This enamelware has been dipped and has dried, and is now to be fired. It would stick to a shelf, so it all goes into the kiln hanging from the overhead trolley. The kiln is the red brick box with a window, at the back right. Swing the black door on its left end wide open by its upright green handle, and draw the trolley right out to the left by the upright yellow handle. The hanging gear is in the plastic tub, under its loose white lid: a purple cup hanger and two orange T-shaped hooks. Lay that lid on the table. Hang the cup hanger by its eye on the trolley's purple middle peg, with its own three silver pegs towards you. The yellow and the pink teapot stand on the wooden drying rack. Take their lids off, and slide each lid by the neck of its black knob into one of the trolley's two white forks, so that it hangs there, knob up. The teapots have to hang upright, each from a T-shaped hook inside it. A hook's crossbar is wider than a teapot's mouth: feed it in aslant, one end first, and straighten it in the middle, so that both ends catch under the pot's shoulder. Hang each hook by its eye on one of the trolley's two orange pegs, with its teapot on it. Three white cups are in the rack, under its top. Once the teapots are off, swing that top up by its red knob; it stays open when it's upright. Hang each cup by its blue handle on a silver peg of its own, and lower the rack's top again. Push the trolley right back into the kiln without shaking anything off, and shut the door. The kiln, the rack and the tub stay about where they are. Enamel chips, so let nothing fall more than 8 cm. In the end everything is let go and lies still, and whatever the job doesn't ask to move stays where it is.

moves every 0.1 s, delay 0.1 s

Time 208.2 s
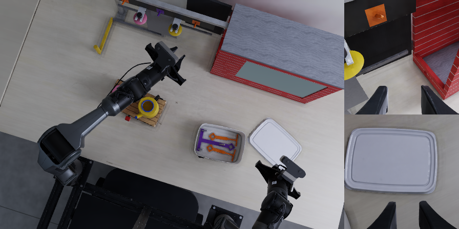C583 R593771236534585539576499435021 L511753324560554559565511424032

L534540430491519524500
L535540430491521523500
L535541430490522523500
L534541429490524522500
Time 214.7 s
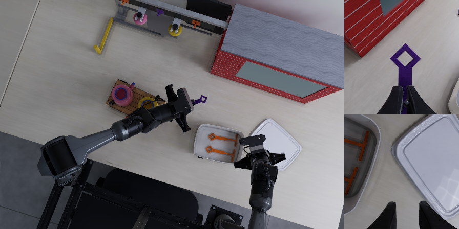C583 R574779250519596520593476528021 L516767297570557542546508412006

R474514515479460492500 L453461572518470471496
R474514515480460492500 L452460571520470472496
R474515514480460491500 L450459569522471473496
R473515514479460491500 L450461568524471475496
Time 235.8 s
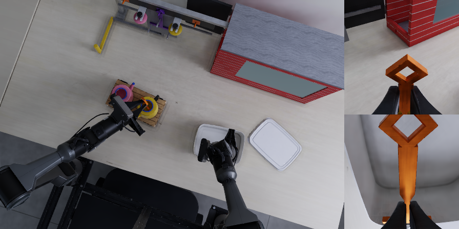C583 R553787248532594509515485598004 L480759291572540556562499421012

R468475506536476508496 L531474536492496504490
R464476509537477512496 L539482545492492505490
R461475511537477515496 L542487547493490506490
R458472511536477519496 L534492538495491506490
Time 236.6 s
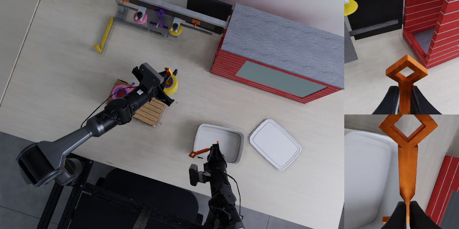C583 R535774252496570571490429570004 L499753315558552563574498433012

R450467507524477525496 L540481548510479496490
R445462508520474527496 L535482547512480494490
R443460507515472528496 L528482544513482493490
R442463504507468528496 L518483542510488493490
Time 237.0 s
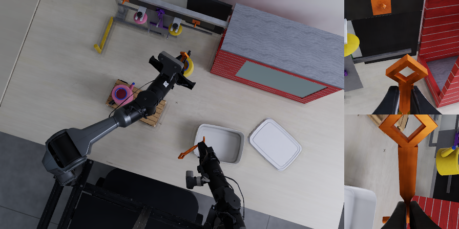C583 R520763256460545580497412548004 L513752329546543577585501448012

R441462503502465528496 L510483542507492495490
R450466502498468524496 L505483535505495497490
R459471500496471520496 L501484531503497498490
R476482498497482513496 L500486518502498499490
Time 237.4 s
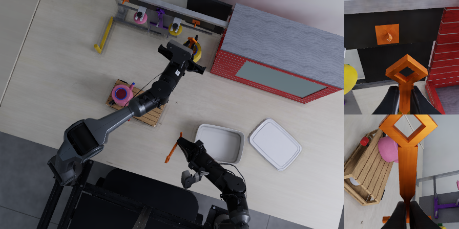C583 R506754257428532562503412548004 L517751340543538582588500453012

R488490497498491507496 L500488508
R495495498499497503496 L500488502
R498496500 L499487501
R498496500 L499487501
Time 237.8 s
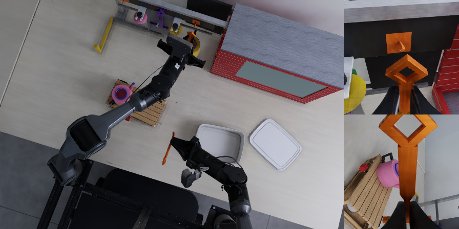C583 R502751257419528552503414550004 L517751343542539582589501454012

R498497500 L500487500
R498497500 L500488500
R499498500 L499491500
R499498500 L498493500
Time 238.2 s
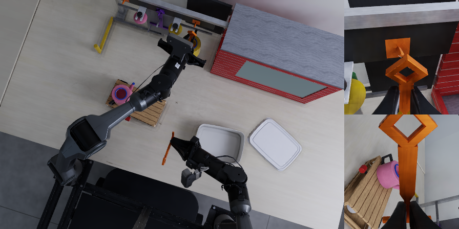C583 R501751257419527552503414551004 L517750343542538582589501454012

L499495500
L499497500
hold
hold
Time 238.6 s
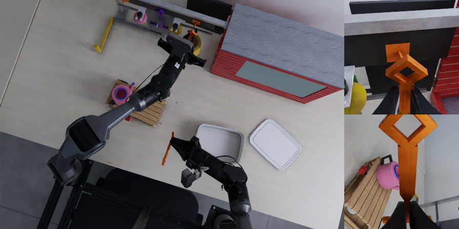C583 R501751257419527552504414551004 L517748343543537583589500454012

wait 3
L501502504
L502504507500499499490
L504506510
L505511511
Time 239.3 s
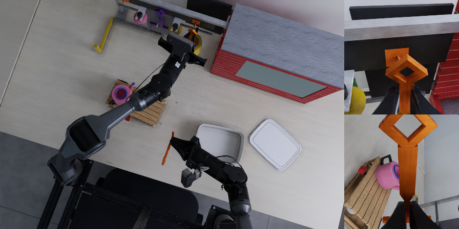C583 R501751257419527552504414551004 L518747344543536583589500454012

L505513512500499501490
L504513512500499500490
L504511512
L504510513500498500490
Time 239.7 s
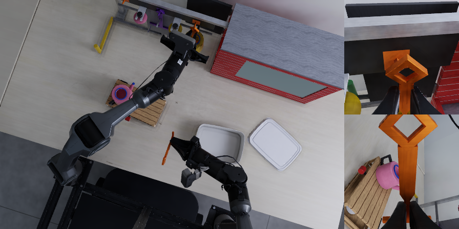C583 R501751257419527552504414551004 L519750347542536583589500455012

L504509513
L503510513501499500490
L503512513
L502514514
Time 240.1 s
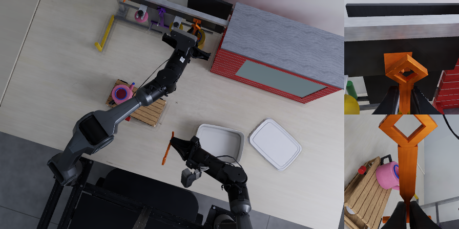C583 R501751257419527552504414551004 L521750349541534585590499457012

L500514512
L498513510
L497513509
L497513509
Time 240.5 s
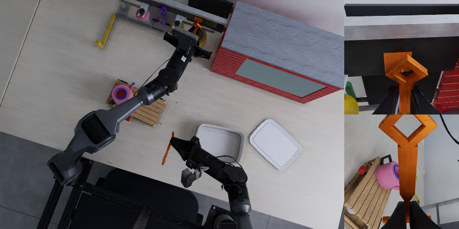C583 R501751257419527552504414551004 L522750350541533585590499457012

L497513509
L497513509
L497512508
L497512507
L497510506
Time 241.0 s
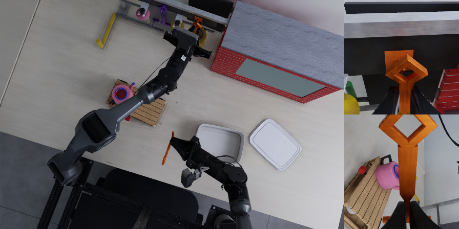C583 R501751257419527552504414551004 L521752352541534585590500457012

L501502499
L502502497
L501502497
L501502497
L501502497
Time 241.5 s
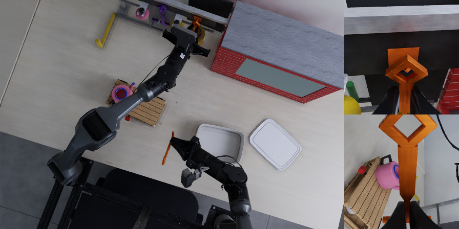C583 R501751257419527552504414551004 L521753353541534585590500456012

L501502497
L500501498
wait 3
L500497500500499500490
L500493500501499499490
L500493501
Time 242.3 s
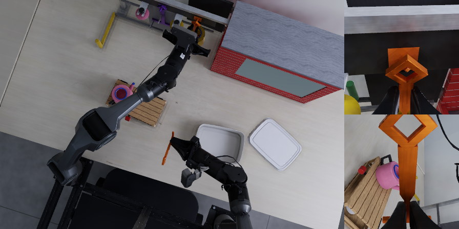C583 R501751257419527552504414551004 L521753353541534585590499457012

L501493501
L501493501
L501494501
L501493501
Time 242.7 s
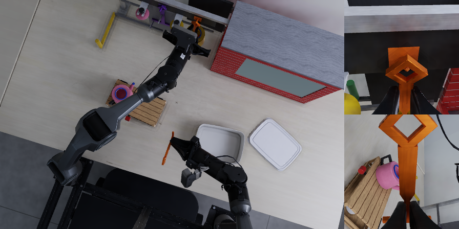C583 R501751257419527552504414551004 L521753353540534585590499457012

L501493501
L501494501
L501494500
L501494500
L501495500
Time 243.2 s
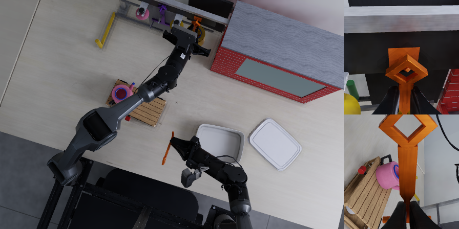C583 R501751257419527552504414551004 L521753353540534585591499458012

L501495500
L501497499
L501497499
L501498499
L500498500
hold
L501498500
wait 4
L501500502
L501501505
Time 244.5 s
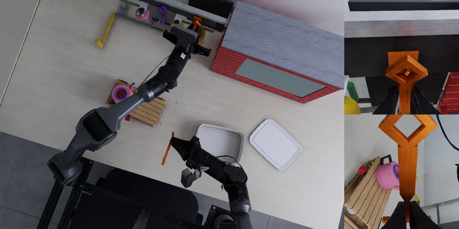C583 R501751257419527552504414551004 L521751353540533585590499457012

L502503506500499499490
L503506507
L503507506
L502508505
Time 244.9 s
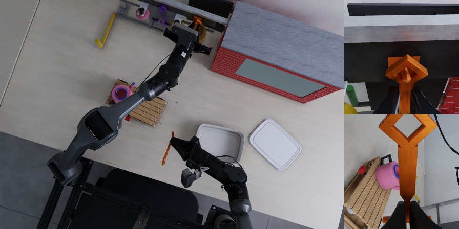C583 R501751257419527552504414551004 L522752355540532586591499458012

L501507503
L501506502
L500506502
L500506502
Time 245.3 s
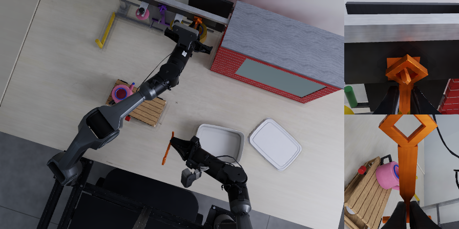C583 R501751257419527552504414551004 L522752355540532586591499458012

L500505502
L500505502
L500505501
L500504501
L500503501
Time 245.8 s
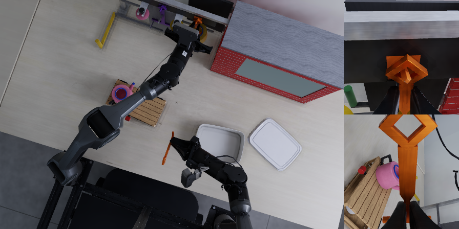C583 R501751257419527552504414551004 L522753356540532586591499458012

hold
hold
hold
hold
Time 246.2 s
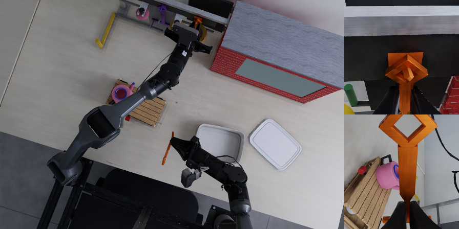C583 R501751257419527552504414551004 L522754356540533586591499458012

hold
L500498498499501501490
L500497498
L500497497498502502490
L500496496497501502490
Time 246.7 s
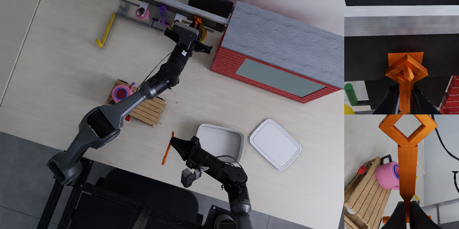C583 R501751257419527552504414551004 L522754356540534585591499458012

L500496495497501502490
L500496494497501502490
L498495495497500502490
L498495495496500503490
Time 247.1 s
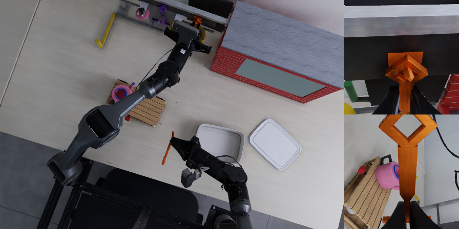C583 R501751257419527552504414551004 L522754355540538583590499457012

L498495495496500502490
L497495495496500502490
L498495496
L499495497
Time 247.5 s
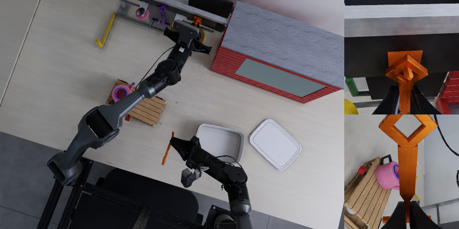C583 R501751257419527552504414551004 L521754354539543582590499457012

L499495497
L499495498
L499495498
L499496498
